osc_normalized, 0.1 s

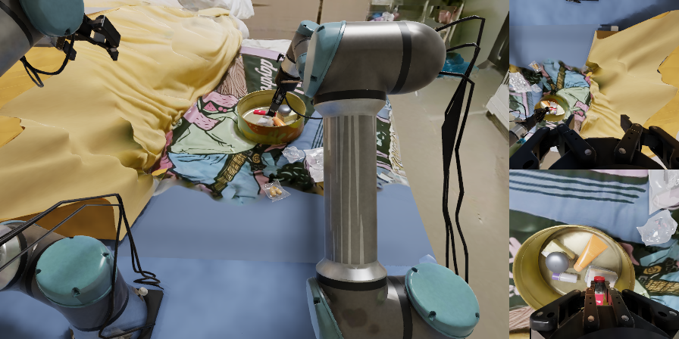R 727 0 80, 6 34 -94, -99 16 0, 21. L 372 368 423, 48 -1 -88, -2 100 -2, 88. Camera -288 -29 735, 73 6 -68, 9 -100 0

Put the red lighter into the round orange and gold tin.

[0.002, -0.001, -0.022, 0.000, 0.000, 0.000, 0.99, 0.000, 0.000, 0.000, 0.000, 0.000, 0.000, -1.00]
